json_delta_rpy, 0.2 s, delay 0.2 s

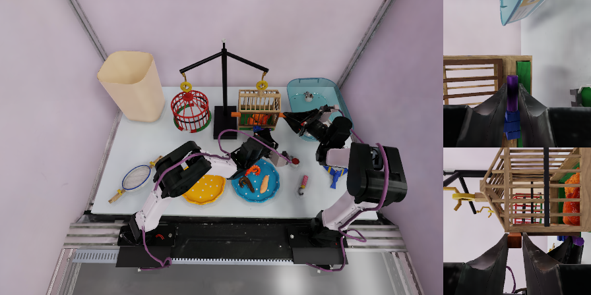R 404 -216 205, 78 62 1, 2 0 -100, 14. L 385 -153 120, 71 -68 -20, -24 4 -97, 11. Camera -123 9 849, 51 3 -86, 1 -100 -3

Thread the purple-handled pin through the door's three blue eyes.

{"right": {"grip": 0.00}, "left": {"rotation": {"roll": 0.1, "pitch": 0.2, "yaw": 0.2}, "grip": 0.29}}
